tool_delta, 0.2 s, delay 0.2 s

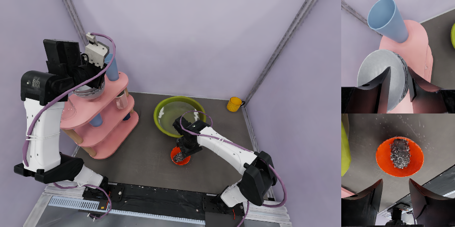R 75 702 298, 4 99 16, 41 13 -90, 51. L -289 354 466, 4 42 91, 88 41 -23, 29. Camera 827, 2 79 62, 100 -2 0

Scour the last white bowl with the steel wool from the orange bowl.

R500500500500500500501 L498501495501499502501
